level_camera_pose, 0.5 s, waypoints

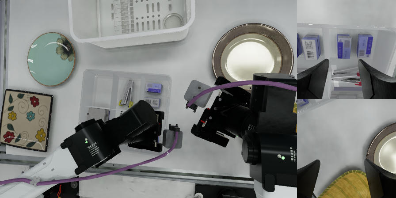R 55 548 -20, -53 81 25, 45 2 89, 79. L -131 622 -70, 38 92 -3, -7 0 -100, 52. Camera 707, -20 98 2, 98 20 0
R514637245447581525545502589079 L467655233538592497493500400052

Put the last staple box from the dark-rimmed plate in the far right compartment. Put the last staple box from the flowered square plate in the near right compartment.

R514637245447581525545502589080 L451638232555582513523500403080
